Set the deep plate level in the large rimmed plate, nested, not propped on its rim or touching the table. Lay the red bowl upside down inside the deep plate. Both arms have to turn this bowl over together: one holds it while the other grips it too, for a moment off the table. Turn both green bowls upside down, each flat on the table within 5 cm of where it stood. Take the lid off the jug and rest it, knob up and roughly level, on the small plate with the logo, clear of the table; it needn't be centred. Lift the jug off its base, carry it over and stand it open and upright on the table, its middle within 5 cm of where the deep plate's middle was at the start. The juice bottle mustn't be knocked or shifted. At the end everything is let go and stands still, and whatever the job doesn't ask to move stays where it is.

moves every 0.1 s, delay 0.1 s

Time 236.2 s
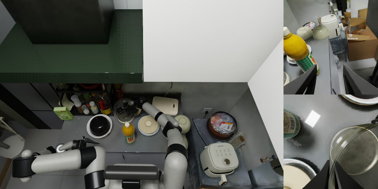C555 R465790402472594483445499584007e532716341 L429753331596529499493519402039e383675289

R502509497
R502509497
R502509497
R502509496
R502508496
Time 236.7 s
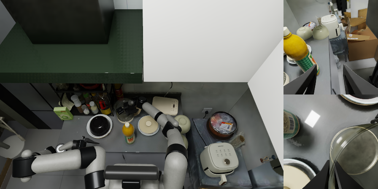C555 R465790402471594483445498584007e532716341 L429753331596529499493519402039e383675289

R503508497
R503507497
R503506497
R503506497499500500530
R503505498500500500530
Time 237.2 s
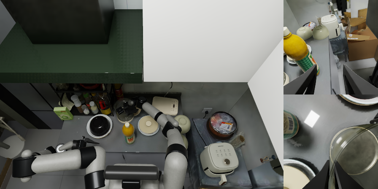C555 R463791403470594485445496583022e532716341 L429753331596529499493519402039e383675289

R506505496498500498522
R506504497498500498505
R505503498
R503502499
